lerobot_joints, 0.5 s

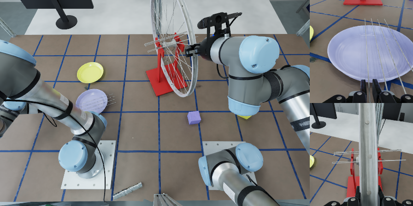R joints 106 -126 118 -135 -87 -3, 358 -116 491, 72 26 -64, 35 -94 0, 24. L joints -16 -108 -126 -85 58 156, 328 544 48, 30 -77 -56, -93 -37 0, 13. Camera -114 24 942, 46 0 -89, 0 -100 0
{"right_j1.pos": 106.5, "right_j2.pos": -126.1, "right_j3.pos": 118.1, "right_j4.pos": -134.7, "right_j5.pos": -86.9, "right_j6.pos": -3.0, "right_grip.pos": 28, "left_j1.pos": -16.0, "left_j2.pos": -108.3, "left_j3.pos": -126.4, "left_j4.pos": -84.6, "left_j5.pos": 58.3, "left_j6.pos": 155.9, "left_grip.pos": 15}

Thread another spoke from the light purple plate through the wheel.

{"right_j1.pos": 106.5, "right_j2.pos": -126.1, "right_j3.pos": 118.1, "right_j4.pos": -134.7, "right_j5.pos": -86.9, "right_j6.pos": -3.0, "right_grip.pos": 0, "left_j1.pos": -17.7, "left_j2.pos": -105.3, "left_j3.pos": -125.3, "left_j4.pos": -87.9, "left_j5.pos": 57.0, "left_j6.pos": 154.5, "left_grip.pos": 0}
